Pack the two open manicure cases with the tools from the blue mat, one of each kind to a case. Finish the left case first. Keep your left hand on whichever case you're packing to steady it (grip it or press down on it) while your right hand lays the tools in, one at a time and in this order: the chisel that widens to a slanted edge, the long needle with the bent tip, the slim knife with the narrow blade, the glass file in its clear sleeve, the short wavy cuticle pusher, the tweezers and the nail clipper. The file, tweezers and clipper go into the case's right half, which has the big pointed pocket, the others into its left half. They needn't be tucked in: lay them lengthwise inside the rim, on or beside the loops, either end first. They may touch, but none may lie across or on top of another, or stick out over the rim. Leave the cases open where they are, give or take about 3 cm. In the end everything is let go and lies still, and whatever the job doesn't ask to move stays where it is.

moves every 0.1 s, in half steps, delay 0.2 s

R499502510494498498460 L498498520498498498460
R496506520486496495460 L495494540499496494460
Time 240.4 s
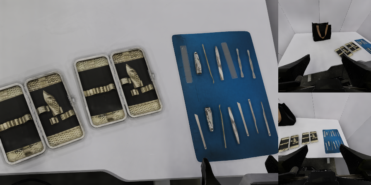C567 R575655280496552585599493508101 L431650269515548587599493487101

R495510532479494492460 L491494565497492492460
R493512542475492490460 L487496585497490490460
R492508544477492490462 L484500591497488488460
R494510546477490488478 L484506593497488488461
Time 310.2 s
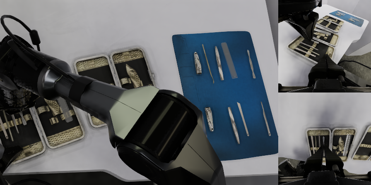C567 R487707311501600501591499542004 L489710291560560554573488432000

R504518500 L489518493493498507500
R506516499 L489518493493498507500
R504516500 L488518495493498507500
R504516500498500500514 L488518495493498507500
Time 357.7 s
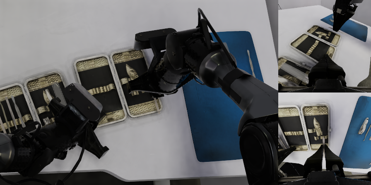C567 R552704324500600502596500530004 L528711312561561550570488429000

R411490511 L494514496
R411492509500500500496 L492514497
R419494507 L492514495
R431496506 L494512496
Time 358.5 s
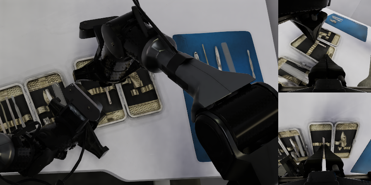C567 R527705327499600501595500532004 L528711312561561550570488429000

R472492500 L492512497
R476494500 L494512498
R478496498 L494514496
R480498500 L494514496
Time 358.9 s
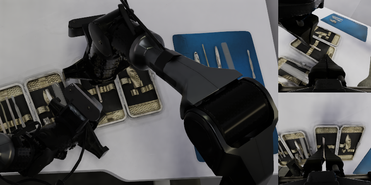C567 R523706328500600501595500532004 L528711312561561550570488429000

R480498500 L494512496
R484494501 L494512496
R488490501 L494512496
R490488501 L494512496
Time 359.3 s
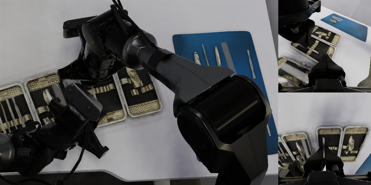C567 R521708328500600500595500532004 L528711312561561550570488429000

R490488501 L494514496
R492488501 L494512496
R492488501 L492514495
R494490501 L492514495
R496492500 L494512496
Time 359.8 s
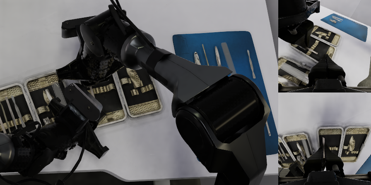C567 R520708328500600501595500532004 L528711312561561550570488429000

R498494498 L494512496
R500496498 L494512496
L492512497
L492514497
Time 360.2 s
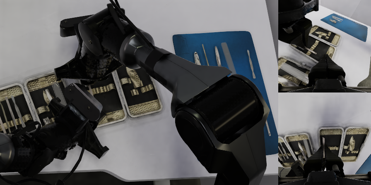C567 R520707328500600500595500532004 L528711312561561550570488429000

L494514496
L494512496
L494512496
L494512496
L494512496
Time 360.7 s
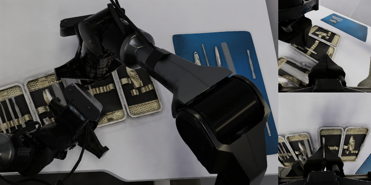C567 R520707328500600501595500532004 L528711312561561550570488429000

R500510502 L494514496
R498518502500500502496 L494512496
R498522502 L494512496
R500524500 L494512496
R500520500 L492514495
R500516498 L492514495
R500514498 L492514495
R500514498 L494512496
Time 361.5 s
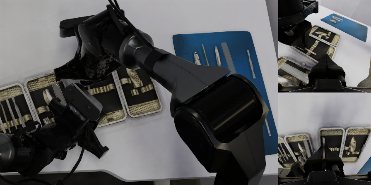C567 R519708328499600501595500532004 L528711312561561550570488429000

R502514500498500500514 L492514495
R502512498498498500507 L492514495
R500506500 L492512497
L492514495
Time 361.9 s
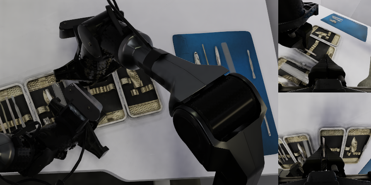C567 R519709328499600500595500532010 L528711312561561550570488429000

R502492502 L494514496
R502482502 L494512496
R508470503 L494512496
R511460507 L492514495
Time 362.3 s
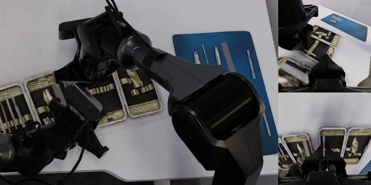C567 R519710328499600500594501533011 L528711312561561550570488429000

R537452515502502500500 L492514495
R558452521 L492512495
R576464526502504500500 L494512496
R586478523 L494514496
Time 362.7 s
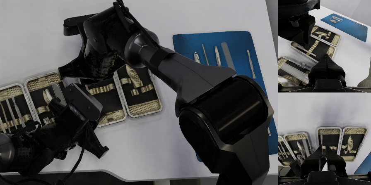C567 R522706329499600501595501532011 L528711312561561550570488429000

R589488521498504498500 L494512496
R589490521 L492512497
R588490523500502498500 L492514497
R586492523 L494512496
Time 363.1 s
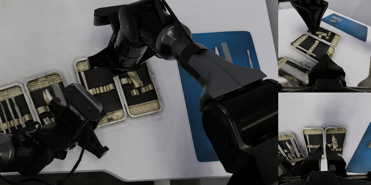C567 R536703334499600501595501530011 L528711312561561550570488429000

R586492523500502498500 L494514496
R586492523 L494512496
R588492523502502498500 L492512495
R588490525 L494514496
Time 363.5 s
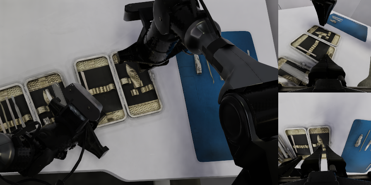C567 R550703338500600500596500528011 L528711312561561550570488429000

R588490527502502498500 L494512496
R586490529 L494512496
R586492531502502498500 L492514495
R584498527 L492514497
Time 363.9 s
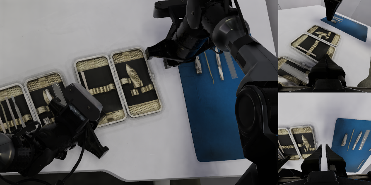C567 R564702341500600501596500526011 L528711312561561550570488429000

R578500523500502498500 L494512496
R559498517 L494512496
R549500514 L494514496
R541500513 L492514497
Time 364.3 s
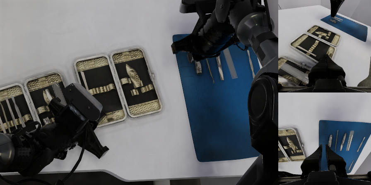C567 R577703346500600502597499525011 L528711312561561550570488429000

R537502511498500500500 L492512495
R533502509 L494512496
R527500508 L494514496
R520498506 L494512496
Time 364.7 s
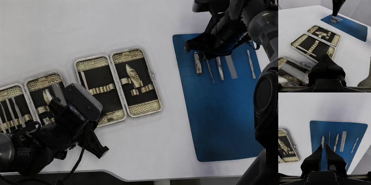C567 R584704348501600502597499524011 L528711312561561550570488429000

R516500505 L492512495
R514502505500502500500 L492512495
R516504505 L494512496
R515506507 L492514495
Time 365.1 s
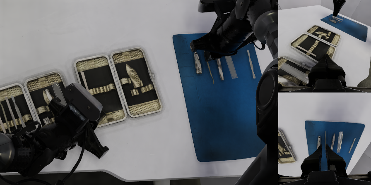C567 R587705348500600502597499524011 L528711312561561550570488429000

R511502507 L492514497
R507498509 L492514497
R503494508 L494512496
R503494508 L494512496
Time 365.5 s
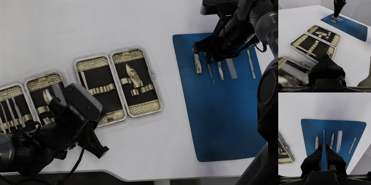C567 R589707348500600500597500524011 L528711312561561550570488429000

R503494508 L494514496
R503494508 L494514496
R501494506 L494512496
R502496502 L494512496
L494512496
L494514496
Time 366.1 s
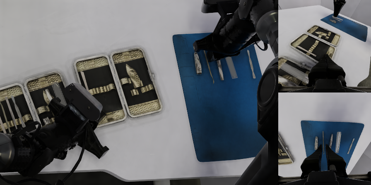C567 R589706349500600501597499524011 L528711312561561550570488429000

L492512495
L492512497
L494514496
R498516498 L494514496
R497536494 L494512496
R497546494 L492512497
R497552492 L492512495
R497536494 L494514496
R496522496 L494512496
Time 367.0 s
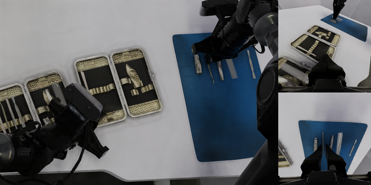C567 R589710349500600502597499524011 L528711312561561550570488429000

R496510496 L494512496
R496510496 L494514496
R496510496 L492514495
R496510496 L492512495
R496508496 L492512497
R498508496 L492514495
R498508496498500500489 L494514496
R500508496498500500489 L494514496
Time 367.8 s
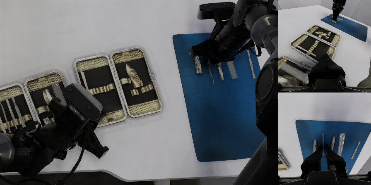C567 R589712349500600502597499524011 L528711312561561550570488429000

R502508498 L494512496
R504508498 L492512495
R504494498 L494512496
R504480498 L494512496
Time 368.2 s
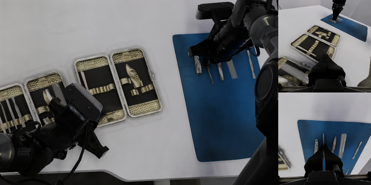C567 R588712349500600502597500524002 L528711312561561550570488429000

R496466496 L492514495
R489452493 L492512497
R463446487 L492514497
R439442481500496500498 L494514496
R426448478 L494512496
R418460473498494500498 L494512496
R416470471 L494514496
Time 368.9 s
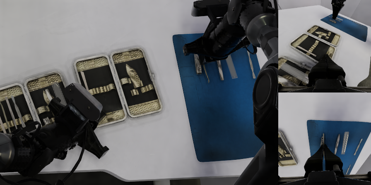C567 R582707347500600502597500524002 L528711312561561550570488429000

R416478471 L494512496
R416480471500496500498 L492512495
R416480475 L492514497
R418478475 L492514495
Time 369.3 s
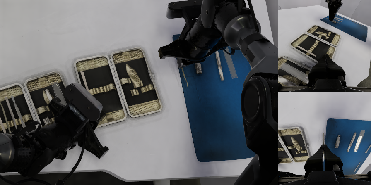C567 R568706342499600500597501526002 L528711312561561550570488429000

R416478477502496500498 L492512495
R415478479 L494512496
R415478479504496500498 L494514496
R416480477502496500498 L494514496
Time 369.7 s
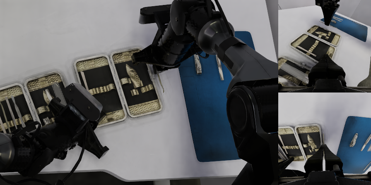C567 R554706337500600499596501528002 L528711312561561550570488429000

R416482477 L492512495
R417482479502496500498 L492512497
R445482487 L492514495
R451484492 L494514496
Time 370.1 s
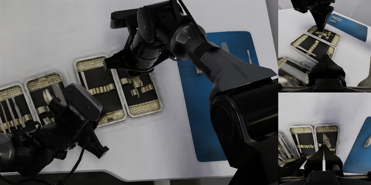C567 R541706333500600499596501529002 L528711312561561550570488429000

R453488492502498500498 L494512496
R451488492 L492512495
R454488492 L494512496
R462486497502498502498 L494514496
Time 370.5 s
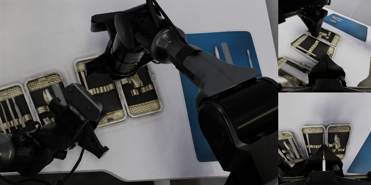C567 R532706331499600499595501530002 L528711312561561550570488429000

R468486499 L492514497
R474484500 L492512497
R480484500 L494512496
R482486500 L494514496
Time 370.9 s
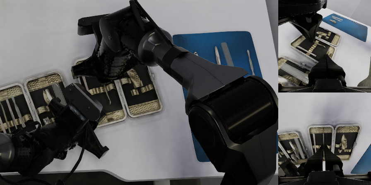C567 R527707329500600499595501531002 L528711312561561550570488429000

R482488500 L494512496
R480490500502498500498 L492512495
R478490502 L494512496
R482488504 L494514496
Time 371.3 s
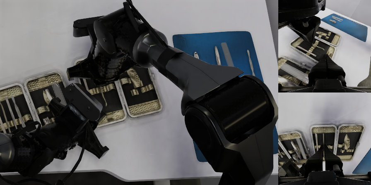C567 R525708328500600499595501531002 L528711312561561550570488429000

R487484507 L492512495
R491482509 L492512495
R491482509 L492514495
R491482509 L492514495
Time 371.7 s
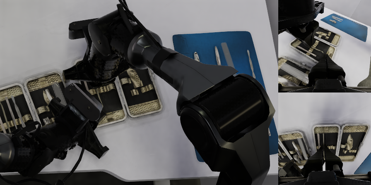C567 R524709327500600498595500531002 L528711312561561550570488429000

R493482507 L492514495
R496484506 L494512496
R498488502 L494512496
R500490502 L492514497
R500492500 L492512497
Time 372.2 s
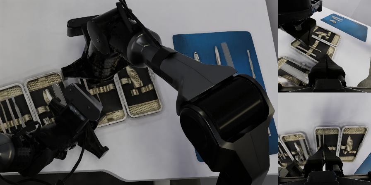C567 R523708329499600500595501531002 L528711312561561550570488429000

R502496498 L492512495
L494514496
L494514496
L494512496
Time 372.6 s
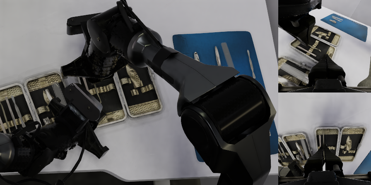C567 R522707329499600500595501532002 L528711312561561550570488429000

L494512496
R502512498 L494512496
R502522498 L492514495
R502524498 L492514495
R502526498 L494512496
R502522498 L494512496
R502518498 L492514497
R502514498 L492514497
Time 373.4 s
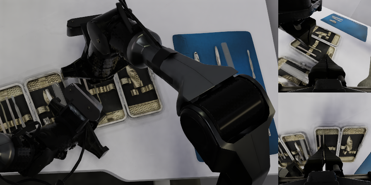C567 R523708329499600500595501532002 L528711312561561550570488429000

R502514498 L492514495
R502514498500498500514 L494512496
R502512498500498500508 L494514496
R502508500 L494512496
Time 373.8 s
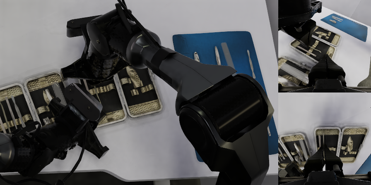C567 R523709329499600500595501532004 L528711312561561550570488429000

L492512495
R500492500 L492514495
R500482500 L492514495
R508470499 L494512496
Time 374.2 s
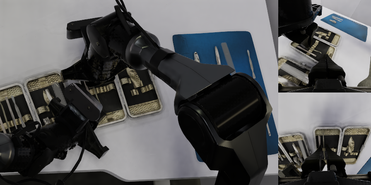C567 R523710328499600500595501532010 L528711312561561550570488429000

R514460499 L494512496
R541458495500502500507 L492514497
R567462494500504500507 L492512497
R581470491 L494512496
R587480489498504498500 L494514496
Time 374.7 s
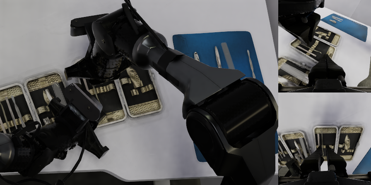C567 R526705328499600501595501532014 L528711312561561550570488429000

R587488487 L494512496
R587492489 L492512495
R589494489500502500500 L494514496
R589494493502504500500 L494512496
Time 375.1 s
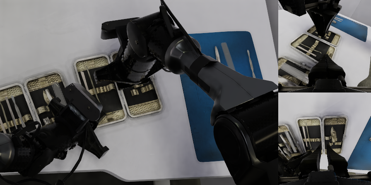C567 R540703326500600499596500530016 L528711312561561550570488429000

R585494495 L494512496
R585494495504504500500 L492512495
R587494495 L492514497
R587494493 L492514497
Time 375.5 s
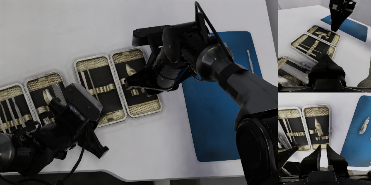C567 R554703324500600498596500527016 L528711312561561550570488429000

R587494493504502500500 L494512496
R587494493 L494512496
R585494493502504500500 L494514496
R587494493 L494514496
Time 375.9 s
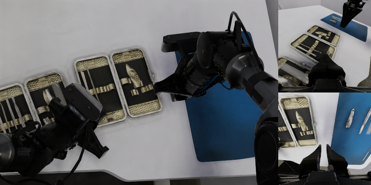C567 R569703322500600499597500526016 L528711312561561550570488429000

R587494493 L494512496
R585494491502502500500 L494512496
R585492491504504500500 L494512496
R585492491 L492512495
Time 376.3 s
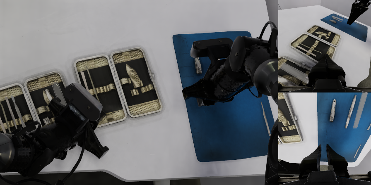C567 R583703321500600499597500524016 L528711312561561550570488429000

R585492493504504500500 L492512497
R585494495 L492512497
R586494499504504500500 L494512496
R584498499 L494514496
